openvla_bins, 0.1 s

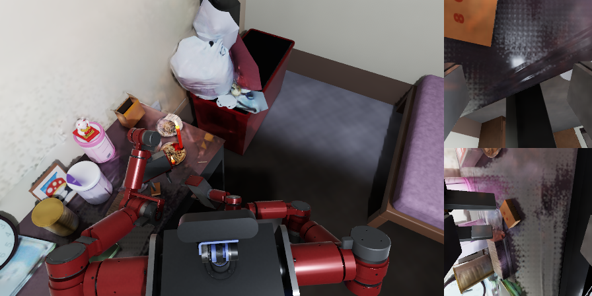R -140 175 1170, -65 -2 76, 52 72 47, 78. L -269 157 1220, 23 74 62, 88 -44 19, 66. Camera 1182, -2 -55 -84

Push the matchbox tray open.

128 128 128 128 128 128 254 125 129 130 131 128 134 215
